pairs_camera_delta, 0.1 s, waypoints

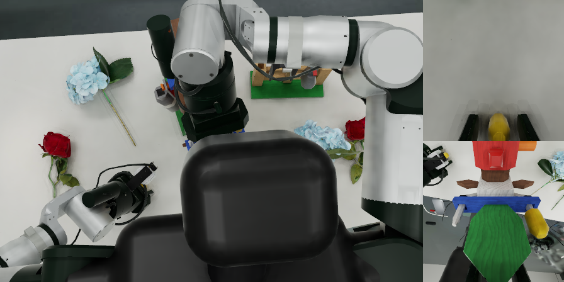R 15 -4 803, 13 59 80, 95 -31 7, 29. L -192 128 1174, 38 -14 92, 66 73 -16, 41. Camera 1192, 0 -22 -98

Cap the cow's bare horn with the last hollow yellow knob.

R: position x=+0 y=+0 z=+0 rotation rx=-0.6 ry=-0.3 rz=-0.1 grip=-1 | L: position x=+0 y=+0 z=+0 rotation rx=+0.0 ry=+0.0 rz=+0.1 grip=-41
